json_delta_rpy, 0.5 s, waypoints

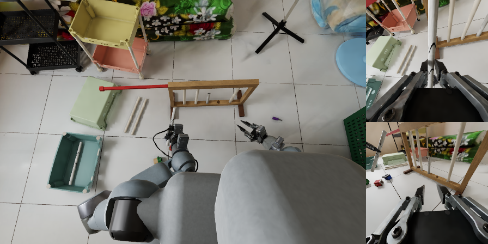R 389 -191 136, 61 72 -34, 76 -65 0, 33. L 341 188 196, 71 26 -66, 9 -96 -28, 16. Camera 75 114 1201, 28 1 -96, 6 -100 0

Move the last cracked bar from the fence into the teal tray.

{"right": {"position": {"x": 0.2, "y": -0.2, "z": 0.1}}, "left": {"position": {"x": -77.9, "y": 184.0, "z": 2.3}, "rotation": {"roll": 13.0, "pitch": 14.9, "yaw": 13.7}, "grip": 0.00}}
